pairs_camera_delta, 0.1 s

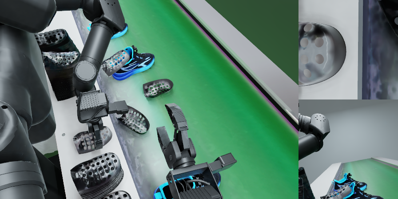R 38 37 596, -28 -76 58, -17 63 76, 108. L -226 160 857, -17 63 76, 39 75 -53, 108. Camera 793, 0 -59 -81

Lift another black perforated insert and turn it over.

R: position x=+0 y=+0 z=+0 rotation rx=-0.1 ry=+0.0 rz=+0.0 grip=-1 | L: position x=+0 y=-1 z=-1 grip=-1
